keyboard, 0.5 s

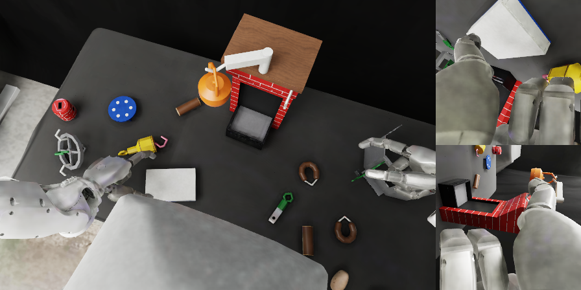R 306 606 157, -94 35 0, -26 -69 -68, 95, tips -61 -45 198, -63 -157 195, -22 -78 96, -3 -81 91, 17 -87 82. L -194 815 175, 52 85 -3, -2 5 100, 96, tips -56 51 197, -60 164 193, -17 82 97, 2 84 90, 22 86 82. Camera 875, 0 95 32, 100 0 0

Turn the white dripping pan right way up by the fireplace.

L> d1 f13 s9 i2 j1
